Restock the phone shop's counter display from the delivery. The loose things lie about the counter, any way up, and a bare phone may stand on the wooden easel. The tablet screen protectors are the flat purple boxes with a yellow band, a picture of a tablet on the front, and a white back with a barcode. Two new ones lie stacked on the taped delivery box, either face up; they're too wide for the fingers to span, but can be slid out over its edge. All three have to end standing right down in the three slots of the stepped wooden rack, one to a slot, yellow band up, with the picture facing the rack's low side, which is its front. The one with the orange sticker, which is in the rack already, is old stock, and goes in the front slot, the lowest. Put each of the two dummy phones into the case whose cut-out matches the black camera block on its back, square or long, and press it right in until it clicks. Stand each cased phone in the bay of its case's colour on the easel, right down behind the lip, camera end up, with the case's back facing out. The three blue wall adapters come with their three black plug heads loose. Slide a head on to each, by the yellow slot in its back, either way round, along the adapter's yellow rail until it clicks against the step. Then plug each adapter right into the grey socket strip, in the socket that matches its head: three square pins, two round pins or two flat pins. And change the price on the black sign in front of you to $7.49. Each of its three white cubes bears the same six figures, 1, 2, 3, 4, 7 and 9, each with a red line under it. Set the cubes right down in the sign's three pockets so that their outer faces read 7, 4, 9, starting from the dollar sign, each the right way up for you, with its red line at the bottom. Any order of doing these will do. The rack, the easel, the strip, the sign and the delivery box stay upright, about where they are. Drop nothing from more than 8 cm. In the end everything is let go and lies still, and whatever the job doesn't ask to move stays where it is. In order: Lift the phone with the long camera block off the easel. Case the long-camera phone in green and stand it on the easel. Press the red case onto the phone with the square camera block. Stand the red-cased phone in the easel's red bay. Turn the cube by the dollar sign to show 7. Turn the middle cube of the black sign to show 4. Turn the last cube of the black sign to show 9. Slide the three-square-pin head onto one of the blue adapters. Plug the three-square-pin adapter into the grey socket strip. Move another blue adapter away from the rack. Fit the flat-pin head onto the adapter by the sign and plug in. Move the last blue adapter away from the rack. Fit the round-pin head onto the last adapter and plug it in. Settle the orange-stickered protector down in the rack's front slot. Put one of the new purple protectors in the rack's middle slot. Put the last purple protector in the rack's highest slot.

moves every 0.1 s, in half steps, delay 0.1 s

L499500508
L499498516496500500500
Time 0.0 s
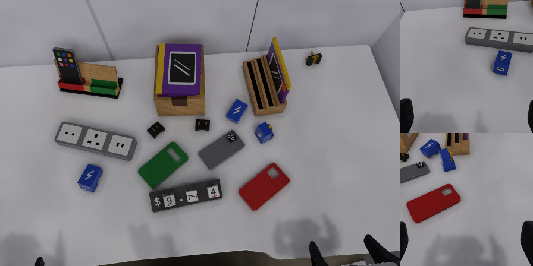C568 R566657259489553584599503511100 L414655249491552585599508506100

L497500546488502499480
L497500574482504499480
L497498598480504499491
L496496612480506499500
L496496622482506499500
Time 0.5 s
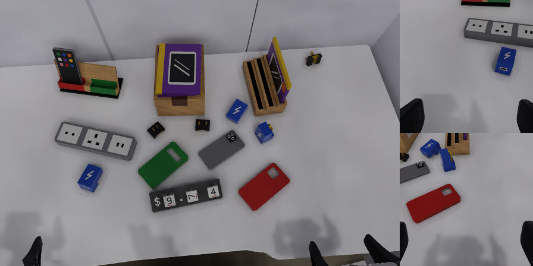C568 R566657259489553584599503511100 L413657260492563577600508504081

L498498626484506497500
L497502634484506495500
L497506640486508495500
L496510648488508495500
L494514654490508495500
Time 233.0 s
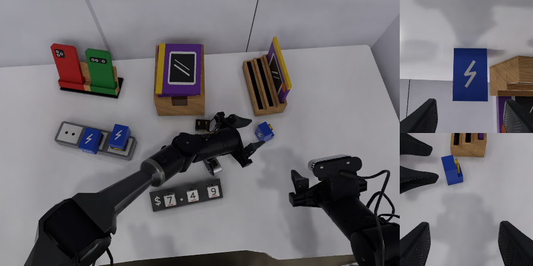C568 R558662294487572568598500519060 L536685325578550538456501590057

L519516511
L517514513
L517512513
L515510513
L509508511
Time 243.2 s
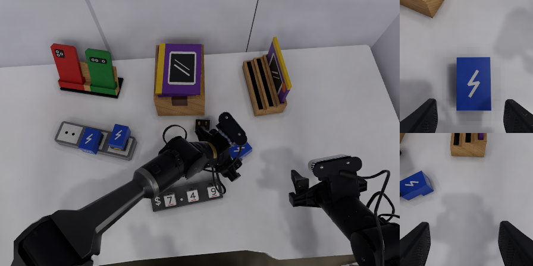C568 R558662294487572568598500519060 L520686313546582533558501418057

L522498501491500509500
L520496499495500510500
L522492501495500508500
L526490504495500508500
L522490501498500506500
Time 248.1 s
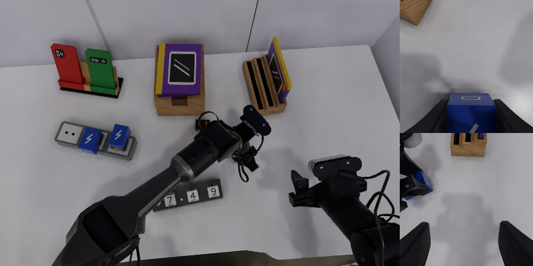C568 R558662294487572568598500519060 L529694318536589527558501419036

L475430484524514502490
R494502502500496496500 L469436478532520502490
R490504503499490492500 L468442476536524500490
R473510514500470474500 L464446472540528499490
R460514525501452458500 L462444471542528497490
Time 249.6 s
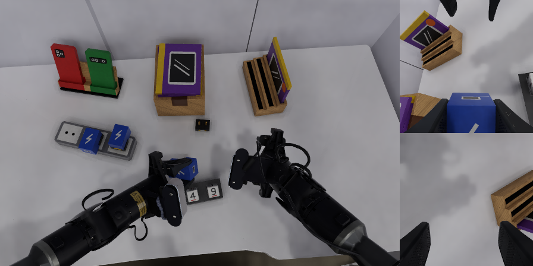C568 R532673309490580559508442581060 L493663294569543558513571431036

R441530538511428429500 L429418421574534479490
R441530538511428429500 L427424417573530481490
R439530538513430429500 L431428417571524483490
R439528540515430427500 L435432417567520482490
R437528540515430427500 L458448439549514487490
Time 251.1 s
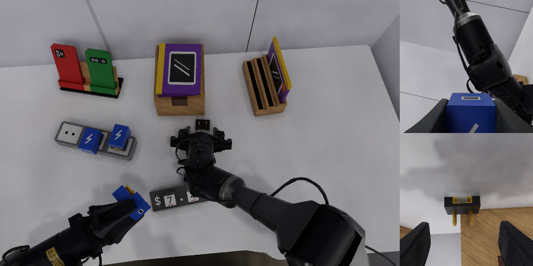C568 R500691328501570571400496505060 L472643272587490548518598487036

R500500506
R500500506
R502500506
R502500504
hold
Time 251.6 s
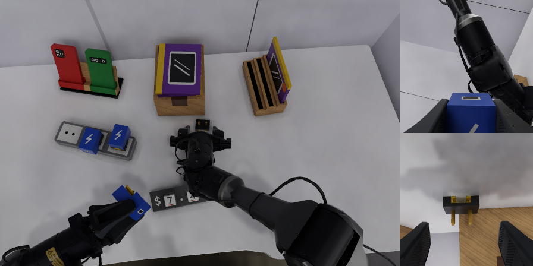C568 R500691329501570572400496505060 L472643272587490548518597487036

hold
hold
hold
hold
hold
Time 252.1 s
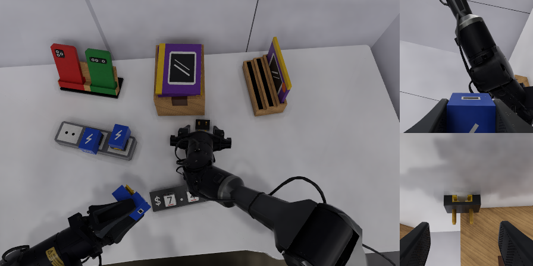C568 R500691329501569572400497505060 L472643272587490548518597487036

hold
R501512514
R500522524
R501522522
R499520520
R497516520
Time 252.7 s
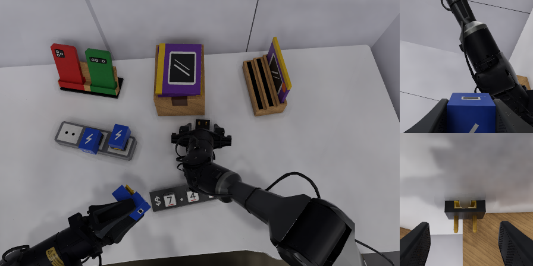C568 R501694332503569572400498506060 L472643272587490548518597487036

R497516520
R497516518
R497512512
R497510512
R497510512
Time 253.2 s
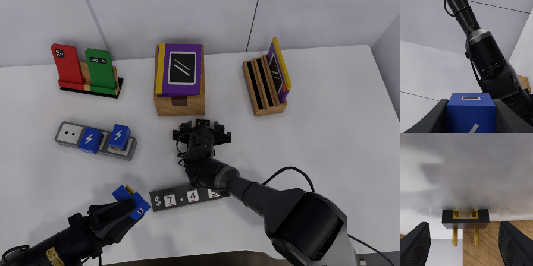C568 R501697335503569572400498506060 L472643272587490548518597487036

R497512514
R495510510
R496506506
R496502504
R496500502
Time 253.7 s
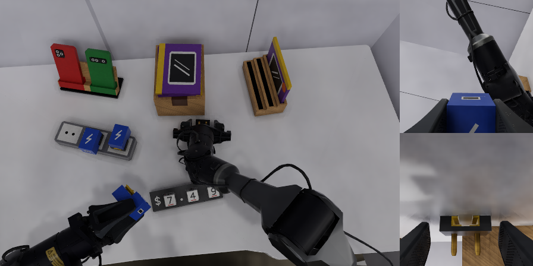C568 R502699337503569572400498506060 L472643272587490548518597487036

R496500502
R498500502500498500467
R498502500500498500467
R498502500500498500480
R500502500500500498489
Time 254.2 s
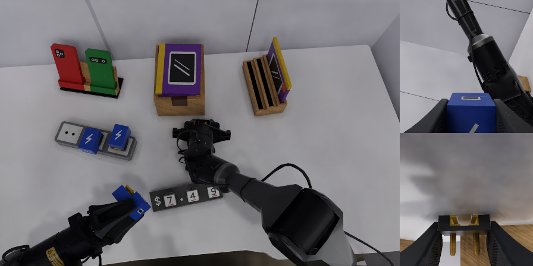C568 R501699337502569572400497505039 L472643272587490548518597487036

R502502498500500498489
R502500498500500498489
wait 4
R504492498 L500500502
R504484498
R491460489499498508490
R477438478499494520490
R455422461495486546490
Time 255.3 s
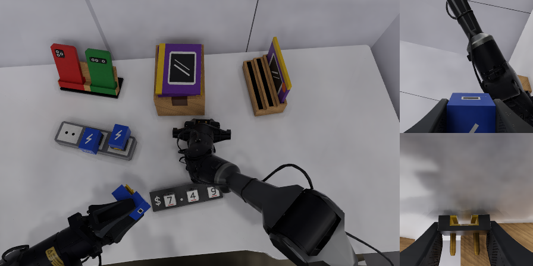C568 R501696337501569572400497505039 L472643272587490548518597487036

R432420443493478570490
R411422430486472585490
R405422423482472593490
R420430436483476577490
R438438446484480563490
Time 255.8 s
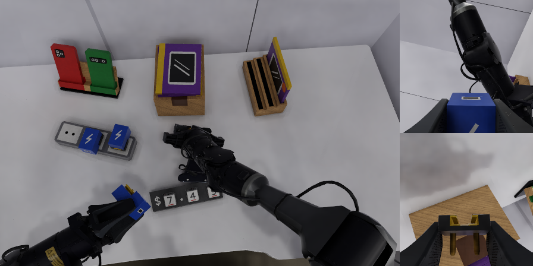C568 R488682325460565564412453493039 L472643272587490548519597487036

R451444451487482551490
R457444451487482547490
R448426436478476559490
R437408422471470568490
R430396411461464576490
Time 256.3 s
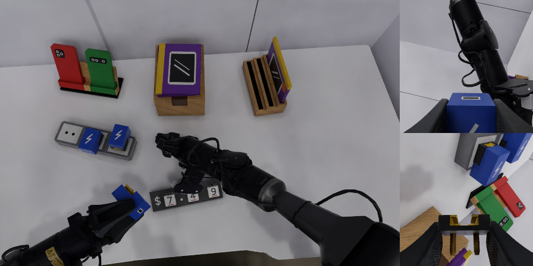C568 R477673315431553549436424491039 L472643272587490548519597487036

R428392405457458573490
R434394407455456569490
R440394412454454565490
R465414427465464550490 L520506503502498504490
R490438439476474534490 L538514505505498508490
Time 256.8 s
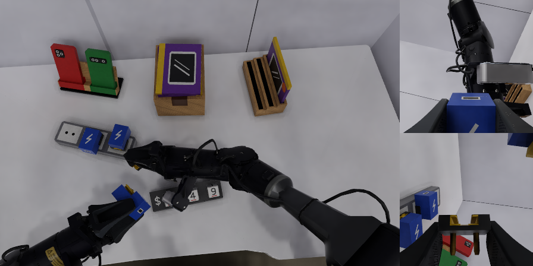C568 R464654297404524514477403506039 L473642271588489547518597488036

R505460460487486519490 L530512506505496508490
R510474475493494512490 L513510511502494506490
R509474487497498510490 L501506508
R507474492497498508490 L502504504
R504474496499498508490 L500502504
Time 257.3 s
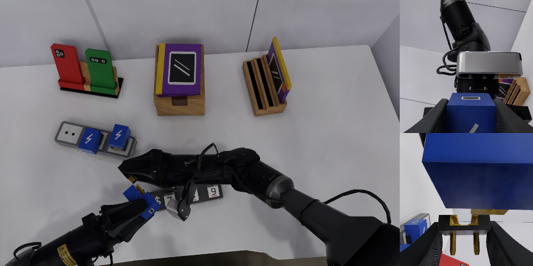C568 R464651291402517505483402512039 L477644272588492547515598489036

R502474496499500508490
R502474496499498508490
R502476494499498508490
R502478496499500508490
R500486498
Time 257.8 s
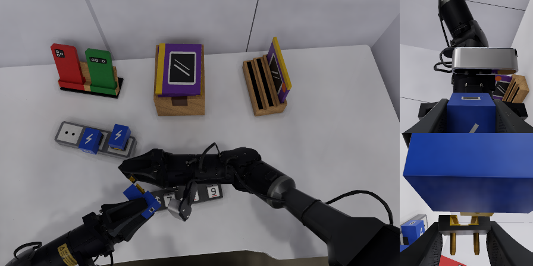C568 R464649290401515504485402512039 L477645273587493548514598489036

R500492500
hold
hold
hold
hold
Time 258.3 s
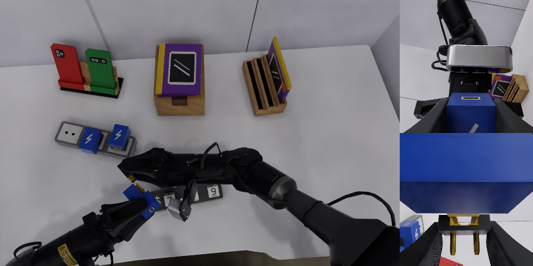C568 R464648291401513504487402512039 L477645273587493548514598489036

hold
hold
R504500496
R511500493498500500490
R513498491
R515498491496500502490
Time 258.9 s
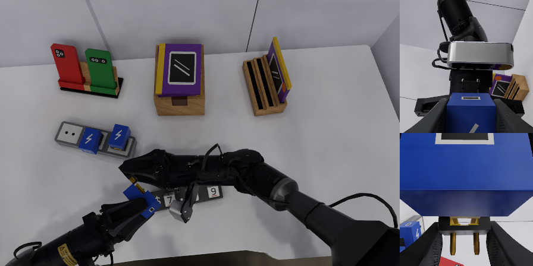C568 R465648289401513504487402512039 L477645273587493548514598489036

R513498493
R508500497
R504500500
R504500502
R502500504
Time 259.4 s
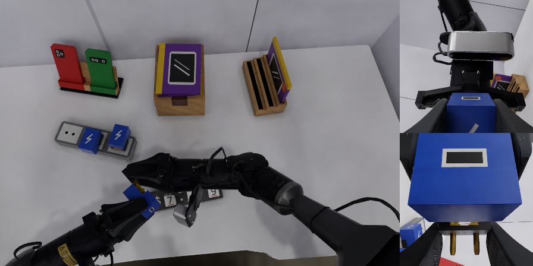C568 R467648288401513504488402514039 L477645273587493548514598489036

R502500504
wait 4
R500500498
R502500496
R502500494
R505500492
R505500492
R505500492502500498490
R507500490
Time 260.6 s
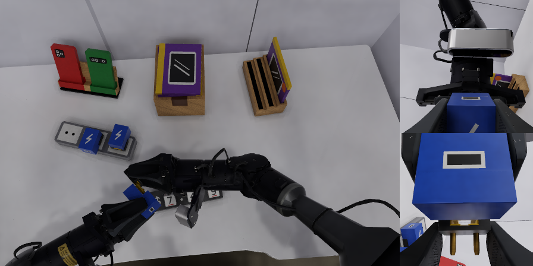C568 R468647288401513504488402514039 L477645273587493548514598489036

R507500488
R509502489
R511502489
R509502493
R504502494
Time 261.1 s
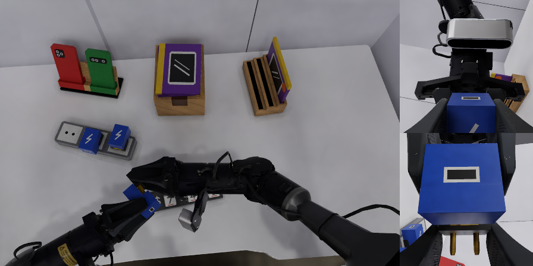C568 R469647286401512504488402514039 L477645273587493548514598489036

R502502498
R502502498
R502504498
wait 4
R501498486502496502490 L493506508498496500490
R502492472502492504490 L487512517494490502490
R504488464502488504490 L480516525492486501490
R503484458502486506490 L478520529490484503490
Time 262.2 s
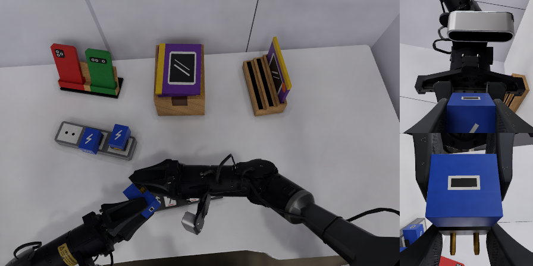C568 R471646284401512504488402513039 L477645273587493549514598489036

R503480450501484508490 L474524532490482505490
R504478442503480510490 L469528540486478505490
R502474434503478510490 L465534548483474507490
R501470428505474512490 L460536553482472507490
R501466420505472514490 L454540559479468509490
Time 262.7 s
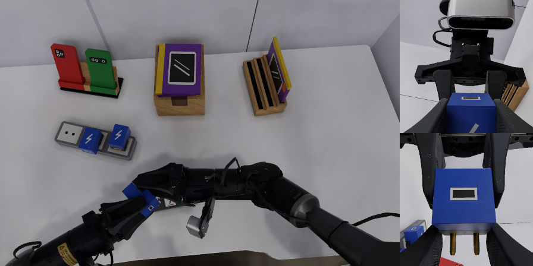C568 R472646283401512503489402513039 L476645273587493549514598489036

R502460410505468516490 L447544569477462508490
R500460414505468514490 L447544569477462508490
R498460416505470514490 L447544569477462508490
R498462418505470514490 L445544570477462508490
R498462418505468514490 L445544570477462508490
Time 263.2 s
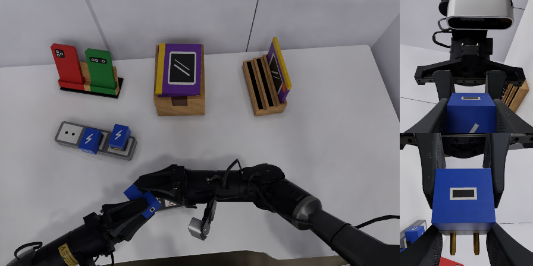C568 R473646282401512504489402513039 L477645273587493548514599490036

R496474446503480510490 L456534553482470505490
R496484468502488506490 L465526540486478503490
R496484470502488506490 L467524540486478503490
R497490484500494504490 L472520532488482503490
R496496496500500502490 L478516525490486501490
R498500504500504500490 L481512521492488499490
R497504508500504498490 L483508517494490500490
R497502508 L487506513494494500490
R498502506 L491504509496496500490
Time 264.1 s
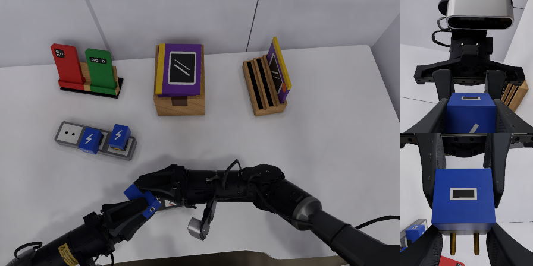C568 R473646282401512504488402513039 L477645273587493549514598489036

R498500504 L494502506498498500490
R498500504 L496498502500498498490
R498500504 L500496498500500498490
R498500504 L502494494502502498490
R498500504 L500494496
R498500504 L500494496
R498500504 L500494496
R498502504 L500494496
R500502504 L500494496
R500502504 L500494496
L500494496
L500494496
L500496496
L502498496
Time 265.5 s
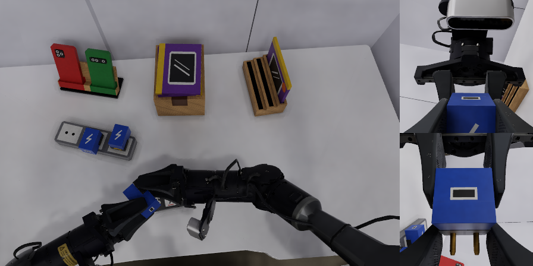C568 R473646282401513505488402513039 L477645273587493549514598489036

L502498496
L502498496
L502498496
hold
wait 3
R500502500498500500523
